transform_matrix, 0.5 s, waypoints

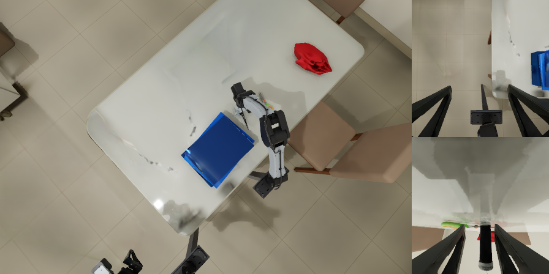R 358 -575 21, -24 -59 -77, 94 -33 -3, 50. L 273 352 353, 47 0 -88, 1 -100 1, 97. Camera 313 -114 1086, 10 -10 -99, -70 -71 0
right matrix: 0.239 0.942 -0.236 0.358 0.734 -0.335 -0.591 -0.575 -0.636 -0.032 -0.771 0.021; gripper: 0.050
left matrix: 0.883 0.014 0.470 0.273 0.018 -1.000 -0.003 0.352 0.470 0.011 -0.883 0.353; gripper: 0.097

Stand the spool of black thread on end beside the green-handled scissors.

right matrix: 0.250 0.943 -0.218 0.368 0.725 -0.332 -0.604 -0.564 -0.642 -0.007 -0.767 0.051; gripper: 0.052
left matrix: 0.885 0.010 0.466 0.272 0.014 -1.000 -0.006 0.352 0.466 0.012 -0.885 0.353; gripper: 0.098
